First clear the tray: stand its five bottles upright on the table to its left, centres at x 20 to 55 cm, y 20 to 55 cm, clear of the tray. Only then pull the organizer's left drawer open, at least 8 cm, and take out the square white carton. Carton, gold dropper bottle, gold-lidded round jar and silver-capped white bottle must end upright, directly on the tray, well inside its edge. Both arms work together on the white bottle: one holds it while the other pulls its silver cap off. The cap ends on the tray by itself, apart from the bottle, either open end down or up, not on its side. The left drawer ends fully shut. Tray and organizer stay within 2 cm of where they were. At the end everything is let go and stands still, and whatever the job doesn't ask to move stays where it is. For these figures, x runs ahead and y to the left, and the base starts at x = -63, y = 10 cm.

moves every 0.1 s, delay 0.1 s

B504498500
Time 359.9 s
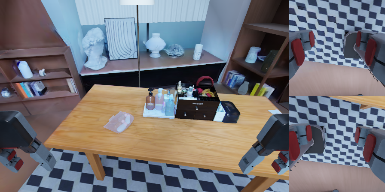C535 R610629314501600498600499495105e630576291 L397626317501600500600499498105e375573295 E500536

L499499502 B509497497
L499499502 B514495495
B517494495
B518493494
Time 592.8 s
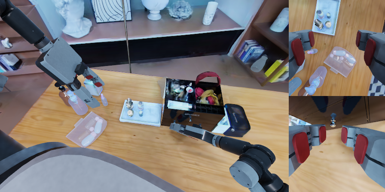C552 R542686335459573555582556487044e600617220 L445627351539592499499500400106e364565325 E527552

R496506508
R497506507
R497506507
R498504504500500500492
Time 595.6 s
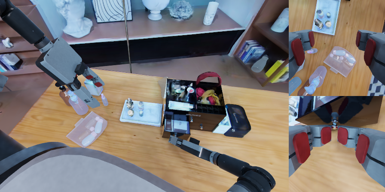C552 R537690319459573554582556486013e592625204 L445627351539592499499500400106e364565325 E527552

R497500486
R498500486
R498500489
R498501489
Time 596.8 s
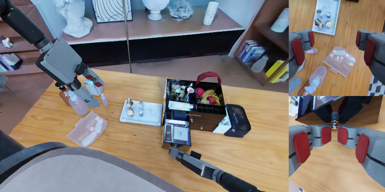C552 R535690304459573554581556486013e585628189 L445627351539592499499500400106e364565325 E527552

R499500493e489500491
R498500494
R499500495
R500500495
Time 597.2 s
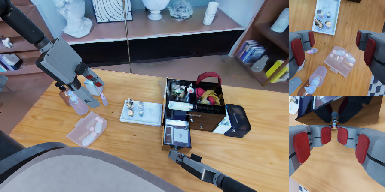C552 R535690301459573554581556486013e583628186 L445627351539592499499500400106e364565325 E527552

R500500495
R499500496
R499500497e494500495
R500500497e494500495
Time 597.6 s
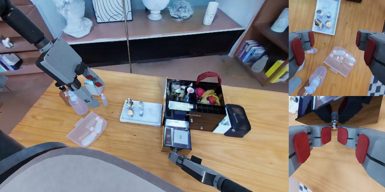C552 R535690300459573554582556486013e582628185 L445627351539592499499500400106e364565325 E527552

R499500497
R499500497
R500500498
R500500498
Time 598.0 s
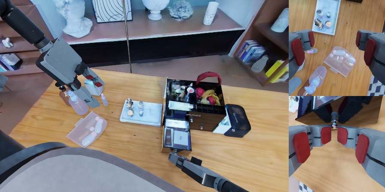C552 R535690298459573554581556486013e581628183 L445627351539592499499500400106e364565325 E527552

R500500497
R500500497
R499500498
R499500498
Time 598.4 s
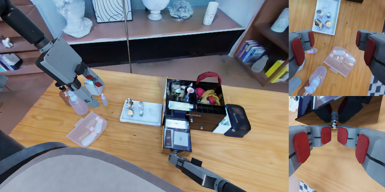C552 R534690297459573554581556486013e581628182 L445627351539592499499500400106e364565325 E527552

R500500498
R500500498
R500500498
R499500498
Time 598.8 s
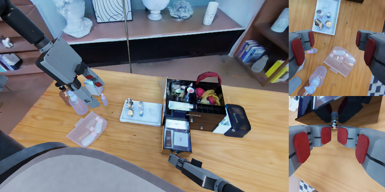C552 R534690297459573554581556486013e580628182 L445627351539592499499500400106e364565325 E527552

hold
hold
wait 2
L501502501e501503500
L507509501498499499500e505509503
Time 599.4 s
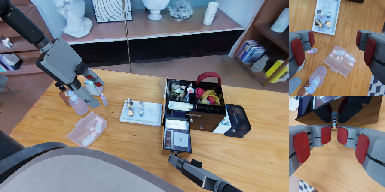C552 R534690296459573554581556486013e580628181 L445627351539592499499500400106e365566325 E527552

L515519501496498499500e511517507
L522529500495498500500e518524511
L529536496493499500500e525531512
L537542492493499500500e532536512
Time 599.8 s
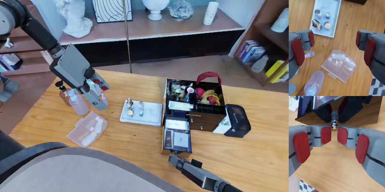C552 R534690296459573554581556486013e580628181 L452636352539592495501494400106e371573328 E527552

L545547487493500501500e539539510
L552547481494501501500e546539507
L560545474496503501500e551539503
L565540468498505501500e555536498
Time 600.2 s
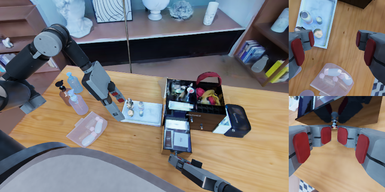C552 R534690296459573554581556486013e580628181 L472656346538592487502486401106e389589332 E527552

L570532464500506499500e558532493
L573522461503506498500e558527488
L574511460504506497500e558521484
L573500460505507494500e555515482
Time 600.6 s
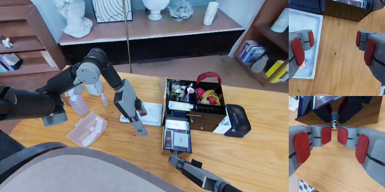C552 R534690296459573554581556486013e580628181 L502669332538592487495488401106e413602328 E527552

L568491463506506493500e548510481
L562485466506506493500e543505481
L551482471505505493500e535502484
L537484478504503495500e525500487
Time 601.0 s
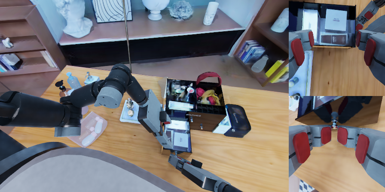C552 R534690296459573554581556486013e580628181 L530664317546588491485498401106e432606321 E527552

L520490488502501497500e514499493
L508496495e505500497
L502500499
L500500500
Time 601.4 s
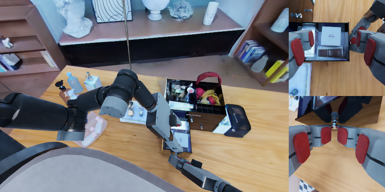C552 R534690296459573554581556486013e580628181 L539661312550586493484501401106e438606317 E527552

hold
hold
L504504501500501500489
L508508504500502500489
L505505503e508505488
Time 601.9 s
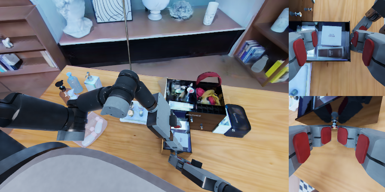C552 R534690296459573554581556486013e580628181 L539662313549587492483501401094e439606317 E527552

L505505503e509507485
L509508502
L504506502
L504505502500501500500
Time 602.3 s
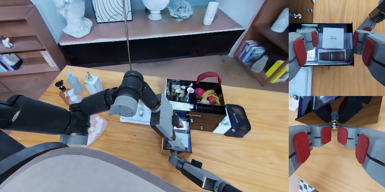C552 R534690296459573554581556486013e580628181 L542665314549587492482501402094e441608313 E527552

L508508504501502500500e508501491
L505506503e508503489
L506504501
L508508503499501500500
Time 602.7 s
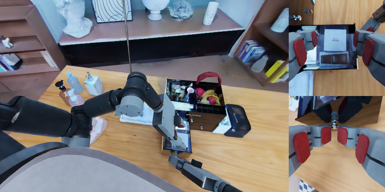C552 R534690296459573554581556486013e580628181 L545667315549587492481502402094e443608311 E527552

L504506503
L504506504
L508508504501501500500
L505505502
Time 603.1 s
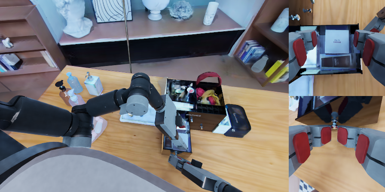C552 R534690296459573554581556486013e580628181 L547671317549587491480501402095e444607311 E527552

L501508500
L500512500
L499510500
L499507500
